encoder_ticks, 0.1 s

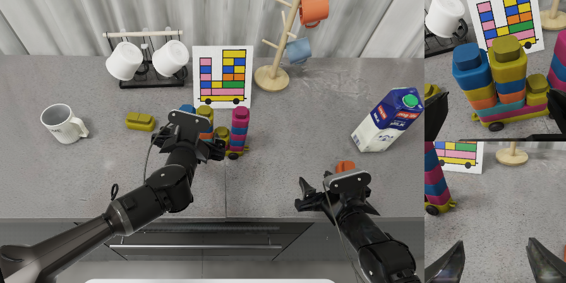R joints 9 43 -29 1 17 -1, 263 -244 135, 88 17 -44, 20 -98 2, 63. L joints -55 89 -74 61 46 -70, 363 40 172, 86 -10 -50, -18 -98 -11, 89. Camera -3 5 697, 55 -1 -84, 0 -100 1
2147,2542,1716,2059,2237,2038,63,1420,3059,1207,2738,2568,1247,89

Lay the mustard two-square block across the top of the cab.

2147,2542,1716,2059,2237,2038,64,1480,3012,1291,2668,2470,1318,90
